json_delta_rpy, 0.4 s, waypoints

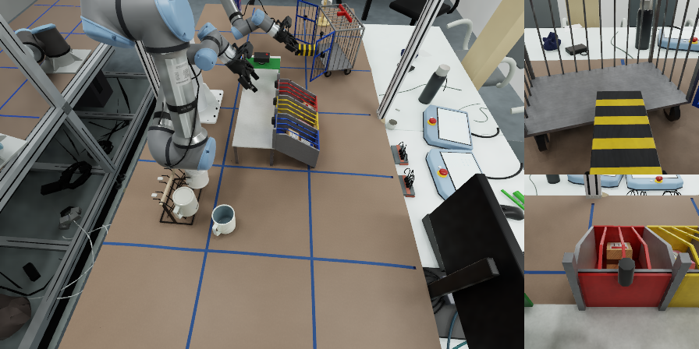R 341 -95 226, 64 -1 -77, -1 -100 0, 88. L 552 427 106, 82 -2 -57, -3 -100 0, 61. Camera 436 -1135 1007, -4 57 -82, 100 7 0

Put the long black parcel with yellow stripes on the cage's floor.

{"right": {"position": {"x": 0.1, "y": 0.2, "z": 0.3}, "rotation": {"roll": 0.0, "pitch": 0.1, "yaw": 0.0}}, "left": {"position": {"x": 129.5, "y": 20.8, "z": 3.5}, "rotation": {"roll": 0.0, "pitch": 0.0, "yaw": 15.1}, "grip": 0.24}}
